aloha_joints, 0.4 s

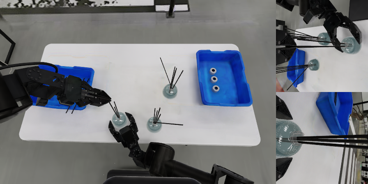R joints -13 -20 71 -102 -30 14 -40, 364 131 22, 78 46 -41, 51 -86 0, 80. L joints 15 145 -7 -128 -94 18 33, 360 137 287, 6 -69 -72, 100 9 -1, 3. Camera 151 -1 856, 39 4 -92, 3 -100 -3
[0.254, 2.538, -0.119, -2.231, -1.634, 0.314, 0.574, 0.03, -0.227, -0.351, 1.232, -1.780, -0.530, 0.238, -0.703, 0.78]

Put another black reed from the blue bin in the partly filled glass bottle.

[0.356, 2.513, -0.110, -2.193, -1.687, 0.339, 0.526, 0.00, -0.227, -0.351, 1.232, -1.780, -0.530, 0.238, -0.703, 0.58]
